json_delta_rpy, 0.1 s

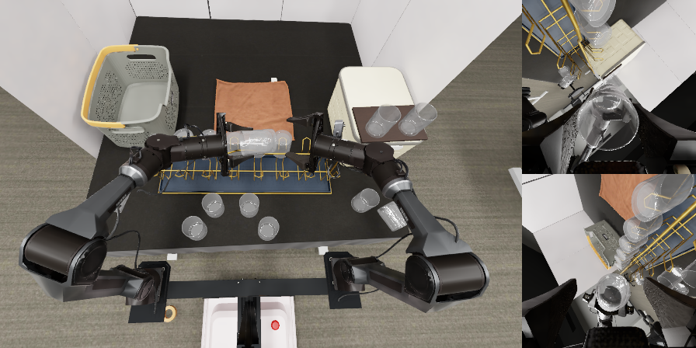R 344 -127 301, 51 77 -37, -57 -1 -82, 97. L 331 -6 304, 26 -92 -29, 76 1 65, 66. Camera 0 0 850, 40 -6 -92, -5 -100 4

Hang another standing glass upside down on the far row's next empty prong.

{"right": {"position": {"x": -0.9, "y": 2.5, "z": 0.7}, "rotation": {"roll": 0.4, "pitch": 0.4, "yaw": -0.3}, "grip": 0.98}, "left": {"position": {"x": -0.1, "y": 0.0, "z": -0.4}, "rotation": {"roll": 0.0, "pitch": 0.1, "yaw": -0.2}, "grip": 0.55}}
